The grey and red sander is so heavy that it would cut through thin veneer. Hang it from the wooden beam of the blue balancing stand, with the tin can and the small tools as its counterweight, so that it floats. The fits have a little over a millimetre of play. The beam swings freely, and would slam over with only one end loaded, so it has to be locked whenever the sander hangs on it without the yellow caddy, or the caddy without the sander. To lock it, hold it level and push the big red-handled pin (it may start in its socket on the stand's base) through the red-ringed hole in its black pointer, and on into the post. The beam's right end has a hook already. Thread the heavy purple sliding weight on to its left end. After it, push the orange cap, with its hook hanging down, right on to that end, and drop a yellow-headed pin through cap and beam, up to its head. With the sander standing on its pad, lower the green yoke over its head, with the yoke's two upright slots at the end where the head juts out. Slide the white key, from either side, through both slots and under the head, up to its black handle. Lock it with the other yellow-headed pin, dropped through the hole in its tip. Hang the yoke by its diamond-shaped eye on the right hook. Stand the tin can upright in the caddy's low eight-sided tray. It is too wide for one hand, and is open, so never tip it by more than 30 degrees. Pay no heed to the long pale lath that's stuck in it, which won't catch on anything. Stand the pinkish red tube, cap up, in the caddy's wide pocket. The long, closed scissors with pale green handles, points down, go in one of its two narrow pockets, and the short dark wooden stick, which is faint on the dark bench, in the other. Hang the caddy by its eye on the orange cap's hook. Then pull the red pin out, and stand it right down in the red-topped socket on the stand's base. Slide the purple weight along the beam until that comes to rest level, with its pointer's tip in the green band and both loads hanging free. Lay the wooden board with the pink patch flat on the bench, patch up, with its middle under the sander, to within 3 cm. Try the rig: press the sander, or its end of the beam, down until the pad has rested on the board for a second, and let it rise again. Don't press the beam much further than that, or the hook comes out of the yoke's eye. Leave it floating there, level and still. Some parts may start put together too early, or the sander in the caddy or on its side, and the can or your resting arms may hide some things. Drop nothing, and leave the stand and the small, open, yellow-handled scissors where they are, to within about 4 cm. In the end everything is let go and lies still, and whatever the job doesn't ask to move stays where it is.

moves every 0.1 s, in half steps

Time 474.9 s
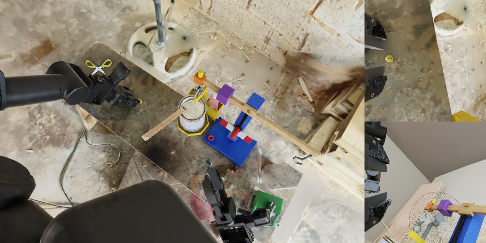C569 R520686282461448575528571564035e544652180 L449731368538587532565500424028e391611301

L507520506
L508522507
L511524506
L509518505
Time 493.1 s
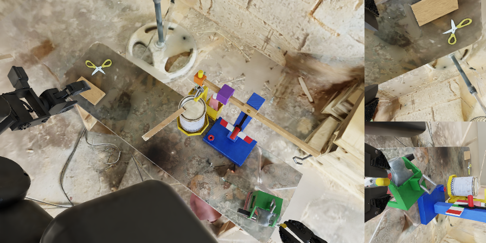C569 R584717243445549568578501563013e580627158 L414691351541570558571435528083e371567285

R496508500
R497508504
R498510501
R498510501
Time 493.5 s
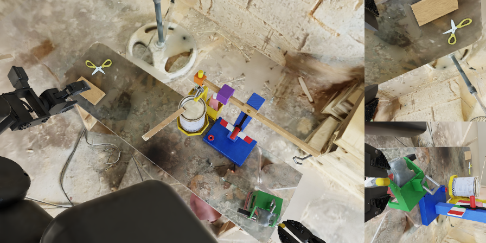C569 R584719243445549568578501563013e579629159 L414691351541570558571435528083e371567286

R498512501
R496514502
R498514501
R498514501
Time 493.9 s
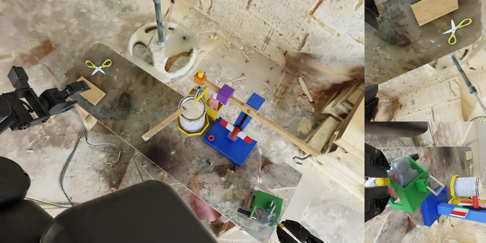C569 R584721243445549568578501563013e578631161 L414691351541570558571435528083e371567286

R499510503
R498510501
R498512501
R498510501
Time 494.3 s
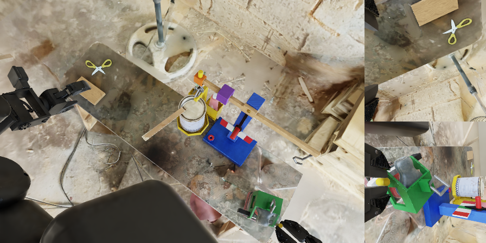C569 R584724243445549568578501563013e577633164 L414691351541570558571435528083e371567286

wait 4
R500500500
hold
hold
hold
L498500501e500500500
L491502504501498502500e498502496
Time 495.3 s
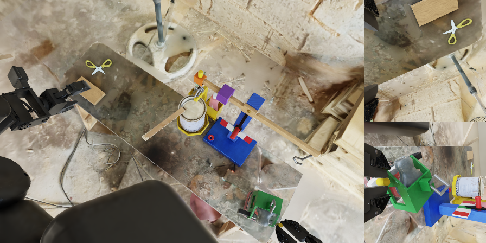C569 R584724243445549568578501563013e576634165 L414691351541570558571435529083e371567285

L484502508503496505500e497502493
L474504510502494508500e495504489
L468504511502494508500e491504486
L457504516502492508500e490506483
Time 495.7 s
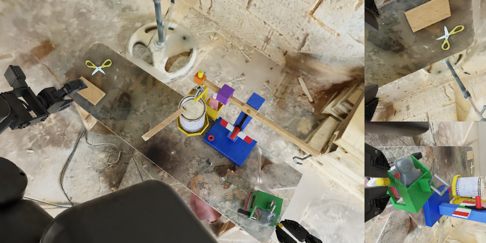C569 R584724243445549568578501563013e576634165 L409692353535572560573439531083e369568283

L447506518501488511500e489508481
L444508517501488513500e488512479
L441510516501486513500e486516475
L436512514500484513500e487520473
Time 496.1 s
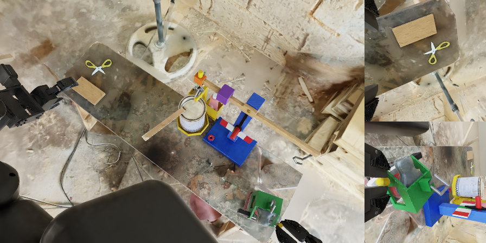C569 R584724243445549568578501563013e576634165 L397695356522575563575446538083e367571279

L435514513500482513500e487524473
L436518510498482514500e487528473
L438524505497482512500e490534474
L444528502496480511500e490538474
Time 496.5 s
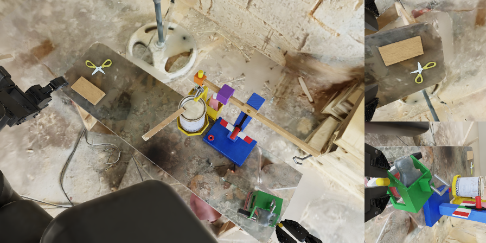C569 R584724243445549568578501563013e576634165 L384699358506578562574454549083e365577274

L448534498494478511500e493544475
L458538495493480510500e494548478
L467542491493480508500e498552481
L475546490491480509500e502556486
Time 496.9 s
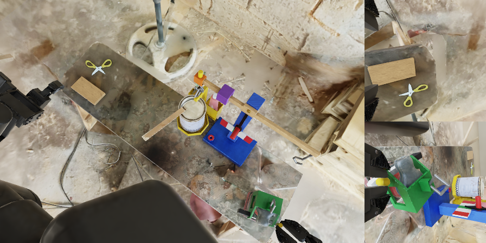C569 R584724243445549568578501563013e576634165 L375707356491581557569464563083e365587271

L489548490490482507500e507558490
L502550490489484505500e511560495
L513552490489486505500e515562500
L525550493489488505500e520562504
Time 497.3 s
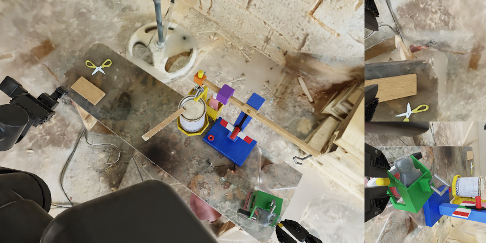C569 R584724243445549568578501563013e576634165 L375718353480585548563474573083e367599270

L536548496488488503500e522562510
L543544502488490503500e527558516
L551538505491492504500e530556521
L557532509491494504500e533552524
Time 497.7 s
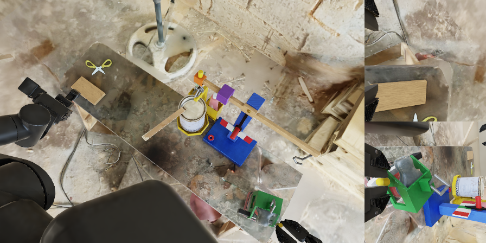C569 R584724243445549568578501563013e576634165 L383726353473588539559483579083e372610274

L563528512490496502500e535548528
L562520520491498504500e537542531
L563512521492498506500e539538532
L563506526494500505500e540534534
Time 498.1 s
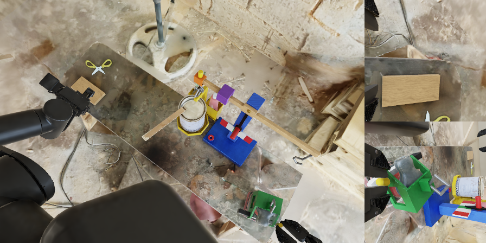C569 R584724243445549568578501563013e576634165 L394729356469589532557491581083e379618280

L562500528496500506500e538528535
L557494528496500506500e538522533
L555490527498502505500e535518532
L548486528498502505500e531512529
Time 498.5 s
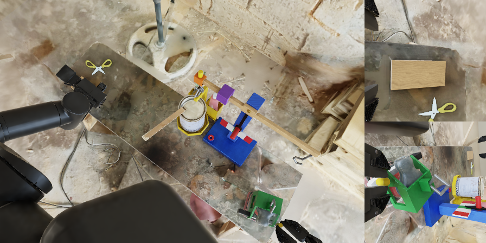C569 R584724243445549568578501563013e576634165 L404728361464589529558496582083e386622286

L542486524498500505500e531510528
L538486524500500504500e527508525
L530486521500502504500e523506520
L524488518e518504516
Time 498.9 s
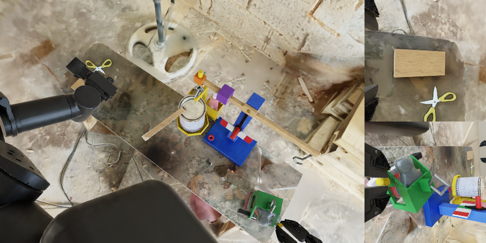C569 R584724243445549568578501563013e576634165 L410724366461588529558499582083e391623291

L518492511501502502500e512502512
L511498506e511502508
L506500499e506502504
hold
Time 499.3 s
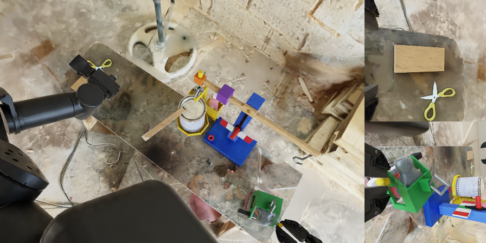C569 R584724243445549568578501563013e576634165 L411724367461587529558499581083e392623292

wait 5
R500500500500500500523 L495514503
R500500500500500500523 L488526508499500503500
R510490489500500500520 L484538512
R519480475500500500509 L483542517
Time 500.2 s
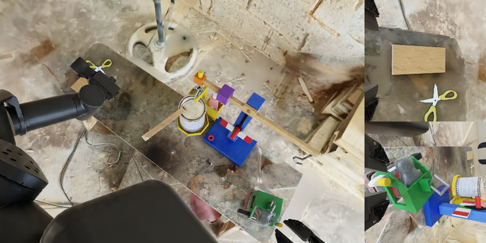C569 R585723242445549568578501563033e577632163 L409729368460587529559500581083e395626292

R528468465499506498500 L480544518
R525458464499510498500 L480544518
R501460484496522500500 L481544516
R475464507493532499500 L481544516
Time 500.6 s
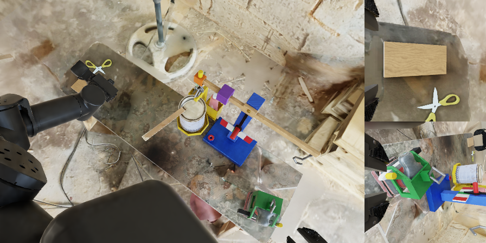C569 R591716237457552574586500550035e581621151 L405738371460587529559500581083e400630292

R451462514492530502500 L484536514
R450462515493530503500 L490526511
R455462517492532502500 L497514508
R454464515492532502500 L500504504
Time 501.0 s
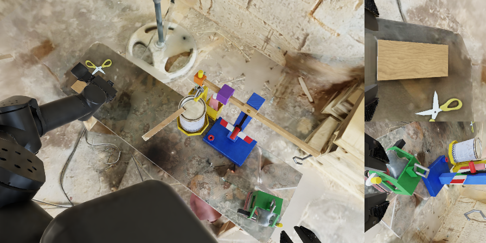C569 R586709241478557579596501526035e586604143 L403743373460587529558500581083e405632293

R455462517492532502500
R455464517492534502500
R455466517492534502500
R455470517492534502500
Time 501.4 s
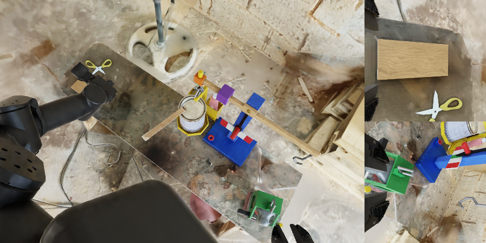C569 R580703244500562578600501500035e589595142 L403743373460587529558500581083e405632293

R459484517494534501500
R462496518498532501500
R472502511501520502500
R482506508501514502500
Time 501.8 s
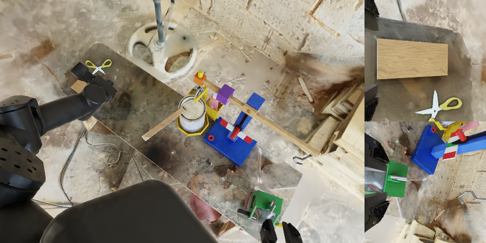C569 R575702246515564576598500480035e586600141 L403743373460587529558500581083e405632293

R490510507500516500500
R486510509500514500500e468540484
R488508508502510499500e472534487
R494506505502510499500
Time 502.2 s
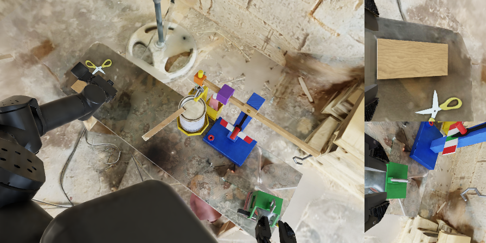C569 R573705247522563574596500472035e582607139 L403743373460587529558500581083e405632293

R496504502500506500500
R497504504500506500500
R496504506500508500500
R492506506500508500500
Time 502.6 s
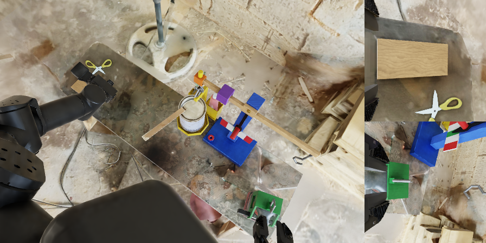C569 R572706247526564572594499467035e579610138 L403743373460587529558500581083e405632293

R496502506
R497500504
hold
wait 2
R506510517503502501500 L498510501
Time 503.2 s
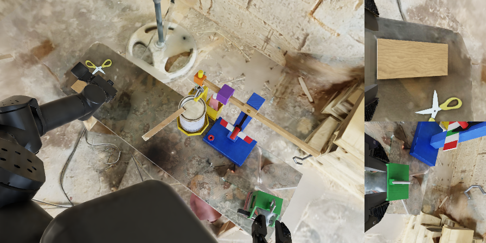C569 R571707248527563572594500465035e578612138 L403743374460587529558500581083e406632294

R513522532 L495520504
R515528533 L495522504500498500500
R515524528 L495516504
R511520524 L495512504
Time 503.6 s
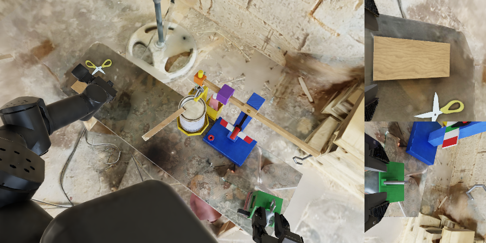C569 R573711253527563573594500465035e575619140 L402747374460587529558500582083e409634294

R508516518501500502500 L495510504
R505510511 L499506503
R506508508 L499506503
R502508510 L498506501
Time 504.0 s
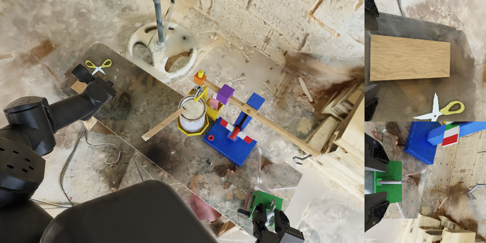C569 R575713256527563573594501465035e574621142 L401748375460587529558500582083e412634295

R502508510 L498506501
R503508507 L498506501
R503508507 L500504500
R503508507 L498504501
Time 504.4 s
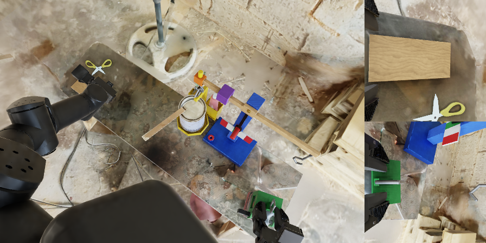C569 R575715258527563573594501465035e573623143 L400749375460587529557500582083e413635295

R503506507 L498504501
R503504505
hold
hold
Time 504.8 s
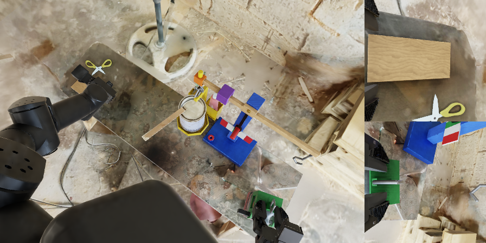C569 R575716259527563573594501465035e573624144 L400750375460587529557500582083e414635295

hold
hold
R500500500498500501465 L500500500500500500460
R500500500500500500465 L500500500500500500460
R502500499499500498473 L500500500500500500460
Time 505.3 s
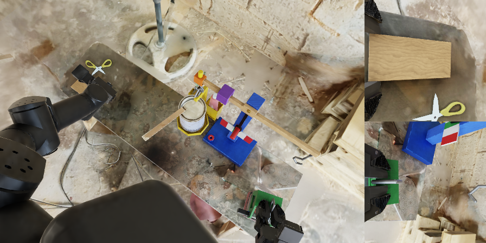C569 R575715259527563573594501465012e573624144 L400750375460587529558500582072e414635296

R500504496497502499488 L500502500500500500460
R500504496498502501488 L500502500500500500460
R500504496498500501488 L499500498500500500460
R503494496 L499484498
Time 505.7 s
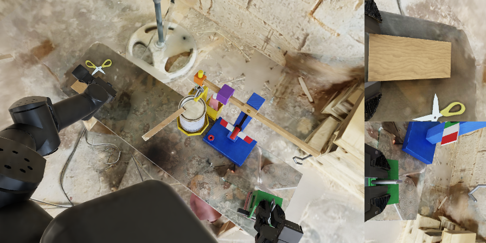C569 R575715259527563573594501465012e573624144 L401749375460587529558500582072e413634295

R504486498 L499468498
R505470502 L495452503
R505458506 L496446502
R508446516 L508454494502510499490
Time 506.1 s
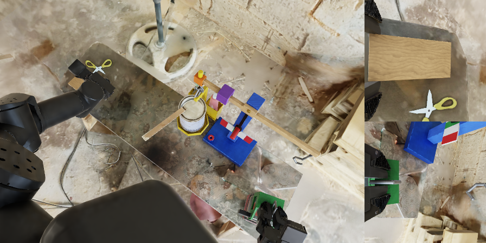C569 R576712258526566571594500465012e576621143 L401740375460587529559499581072e403630294

R508442518 L516462488504520498490
R515444528508502498490 L526470475504530498490
R522448534508504498490 L532470474507536497490
R536460539505508497490 L535472470507538497490
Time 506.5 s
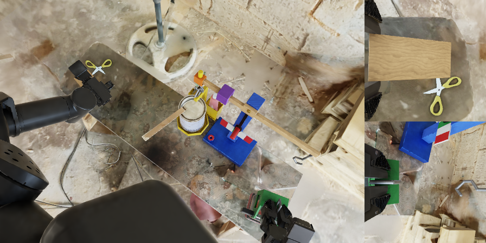C569 R578706259527566570593501463012e578619144 L408734372470586541575494566072e391623291

R548462546507510497490 L533472467505538497490
R559462556509514496490 L536472468505538497490
R567462557507516497490e491530524 L536472468507540497490
R571462557507516497490 L536474468507538497490
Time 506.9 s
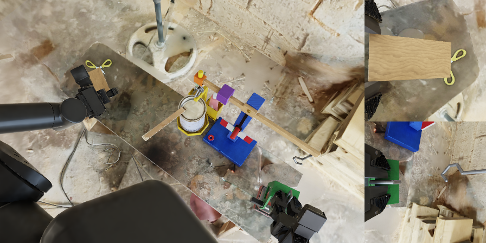C569 R586704265533566568590500456012e577622147 L416729367484585551588489546072e384615290

R574458560507518497490 L533474467505536497490
R557464546506512495490 L520484477504524498490
R552464544507512497490 L521482479504526500490
R555466547507514497490 L532476474506534499490
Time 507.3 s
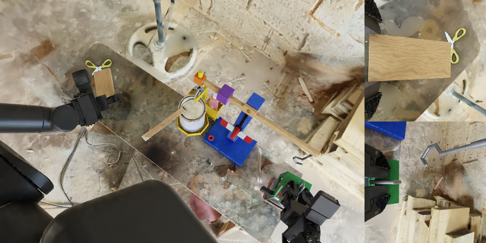C569 R596702273540566564585500447012e577628153 L423724362499582557596486522072e379607291

R561462551507514497490 L539470471507538497490
R562460548506512495490 L538472467507538497490
R550466541506510495490 L538472467505538497490
R540468534507510497490 L538474467505540497490
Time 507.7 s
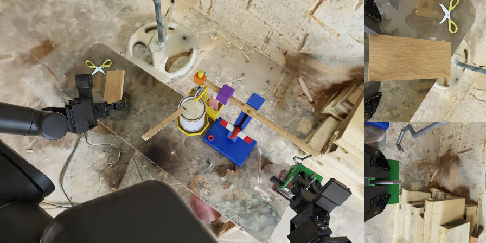C569 R605699279545565561581499441012e577631159 L431718356518579558598482494072e378599293

R524472533505508497490 L538472469507540497490
R518474534505506497490 L538472467507538497490
R503478534507504497490 L538472467507538497490
R493484532505502497490e484520518 L538472469507538497490
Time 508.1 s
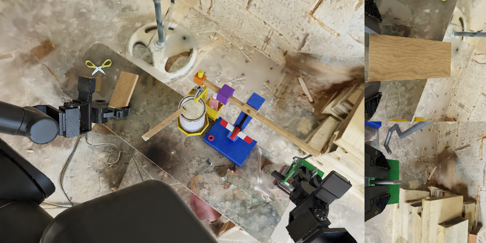C569 R605699283547565560579499439012e576634163 L440712350536575555592481466072e377592295

R490484527 L538472469507538497490
R498480523506502499490 L538472469507538497490
R508476518507502497490 L537472471505538497490
R509476515507502497490 L533476476505532497490
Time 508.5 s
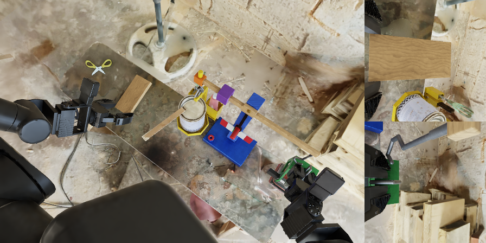C569 R603700285547565560579499439012e574636165 L447708344551572547580480444072e378588297

R511476515507502497490 L525480482505524497490
R511476515507502497490 L521484484504518498490
R510478513505502497490 L517486485504516498490
R510478513505502497490 L516488488504516498490
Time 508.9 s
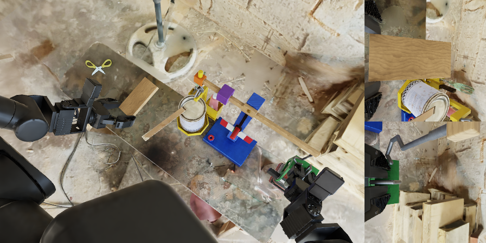C569 R603700285547565560579499439012e574636165 L452704340559570541570481431072e378585298

R510478513505502497490 L514490491502512499490
R510476513505502497490 L509492496502510499490
R510476513505500497490 L508490498502506499490
R510476513505500497490 L507492501502506499490
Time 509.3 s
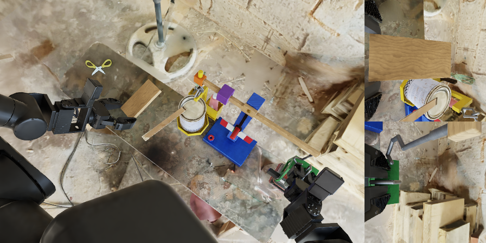C569 R603700285547565560579499439012e574636165 L454703339562569537566481427072e378584298

R510476513505502497490 L508492498502506499490
R510476513505502497490 L510490498504508498490
R510476513508502498490 L511490499504508498490
R509476515508500498490 L507494501
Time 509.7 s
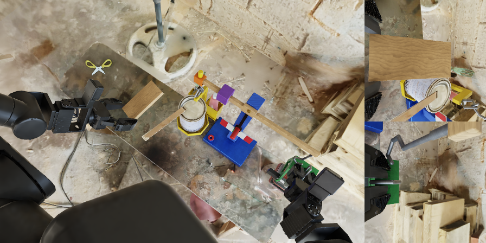C569 R602700285547565560579500439012e574636165 L455702338564568535562482424072e378584298

R510476513505502497490 L503496505
R514476511505502496490 L502496504
R512476512505502497490 L502496504
R511474515507500497490 L502496504
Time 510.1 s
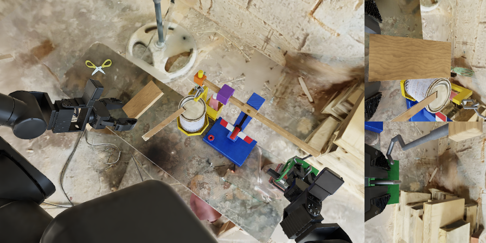C569 R602700285547565560579499439012e574636165 L455702338564568535562482423072e378584298

R511474515507502497490 L502496504
R512474512505502497490 L502496504
R510476513505502497490 L502496504
R511476515505502497490 L504496503
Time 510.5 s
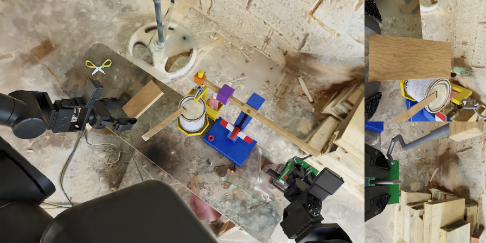C569 R603700285547565560579499439012e574636165 L455702338564568535562482423072e378584298

R511474515507502497490 L503498501
R510476513507500497490
R510476513505500497490
R510476513506502499490
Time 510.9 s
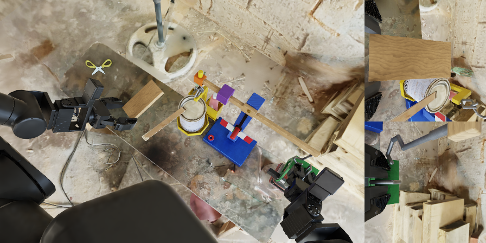C569 R603700285547565560579499439012e574636165 L455702338564568535561482423072e378584298

R510476513505502497490
R513474514507502497490
R511474515507502497490
R510476513508502498490
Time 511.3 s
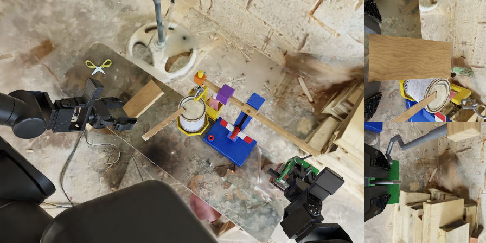C569 R603700285547565560579499439012e574636165 L455702338564568535561482423072e378584298

R510476513505502497490
R510476513505502497490
R510476513505502497490
R509476515508500498490
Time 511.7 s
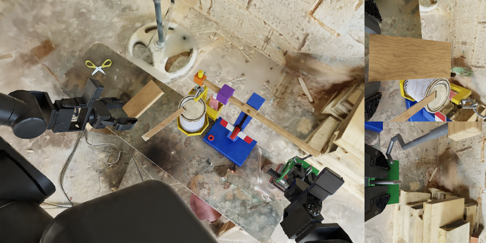C569 R603700285547565560579499439012e574636165 L455702338564568535561482423072e378584298

R509476515508500498490
R512476512505502497490
R513476509505504496490
R511476510505502497490
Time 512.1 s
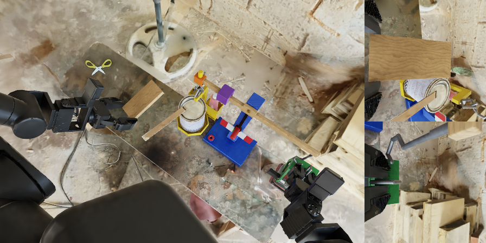C569 R603700285547565560579499439012e574636165 L455702338564568535561482423072e378584298

R509476514506500499490
R509476514505502497490
R513474514507502497490
R511474515507502497490
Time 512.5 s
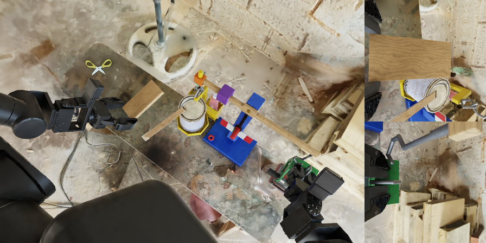C569 R603700285547565560579499439012e574636165 L455702338564568535561482423072e378584298

R511474515507502497490
R512476512505502497490
R510476513506500499490
R510476513505500497490
